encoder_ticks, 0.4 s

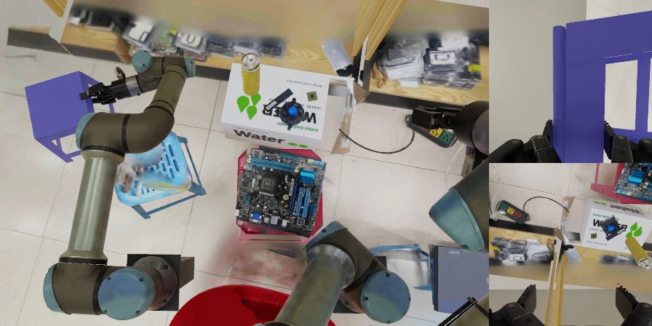R joints 44 -127 111 -97 -70 -40, 377 -367 866, 49 0 -87, 1 100 0, 87. L joints 88 6 28 -30 -20 86, 658 663 255, -30 95 3, -1 3 -100, 54. Camera 142 -13 1524, 20 4 -98, 0 -100 -4
2553,602,3312,949,1253,1588,87,3045,2121,2368,1711,1818,3025,54

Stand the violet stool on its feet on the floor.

2553,602,3312,949,1253,1588,87,3044,2130,2356,1726,1817,3020,88
